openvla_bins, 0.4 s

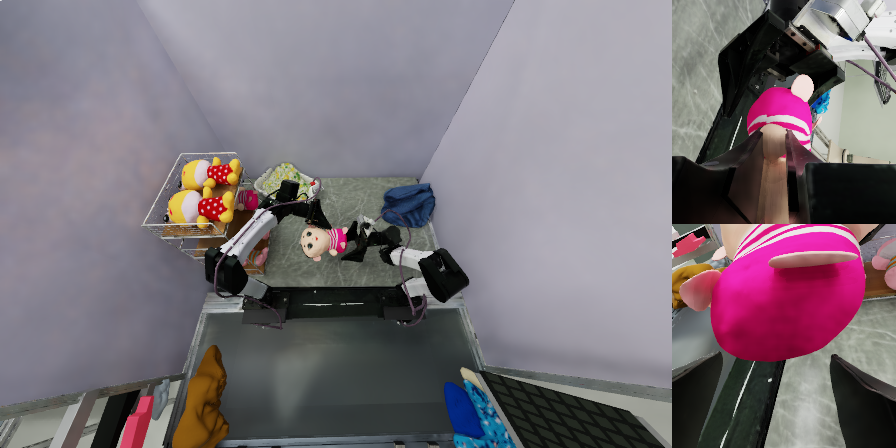R 25 98 807, -98 8 -19, -19 -67 72, 86. L -30 6 776, 95 23 22, 23 -4 -97, 17. Camera 971, 1 -52 -86

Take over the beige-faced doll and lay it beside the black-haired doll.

124 121 122 133 127 127 254 128 128 128 128 128 128 0
